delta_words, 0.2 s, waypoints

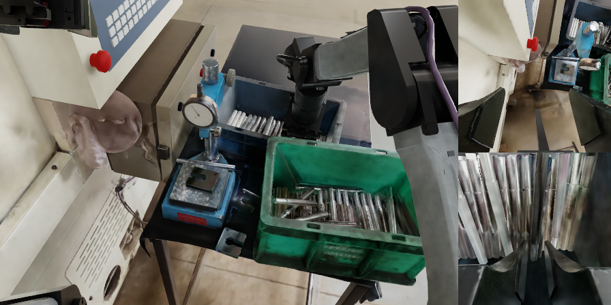R 171 569 559, 10 94 32, 94 1 -34, 22. L -192 190 369, 7 58 81, 100 -2 -7, 87. Camera 617, 2 73 68, 100 -3 0

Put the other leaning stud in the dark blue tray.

R right 6 up 17 near 4 tipright 1 open 1 L right 0 tipaway 0
